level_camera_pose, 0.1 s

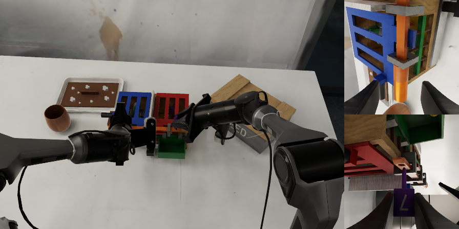R 18 657 518, -75 59 29, -36 -1 -93, 21. L -141 675 500, -11 70 71, -4 71 -71, 44. Camera 821, 0 77 64, 100 0 0
R504664380425559529464499407021 L465669375489570571496571429044

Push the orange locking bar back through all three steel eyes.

R505664380425559529463500407000 L463668374487570570497570429044
